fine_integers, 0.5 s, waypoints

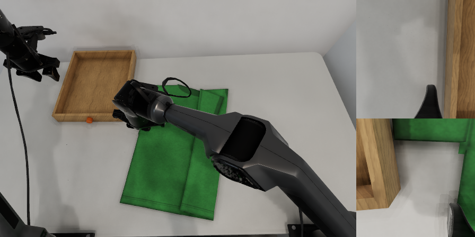R 337 131 18, 17 8 -98, -20 -97 -12, 17. L 474 411 110, 15 -1 -99, -3 -100 0, 49. Camera 17 6 621, 49 2 -87, -3 -100 -4
33739,13083,1841,-30148,3262,-2392,1702,47365,41084,10989,31277,-522,2416,4935

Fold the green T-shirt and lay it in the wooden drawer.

34025,13093,1163,-30114,3392,-2399,0,47371,41085,10996,31277,-522,2417,4994
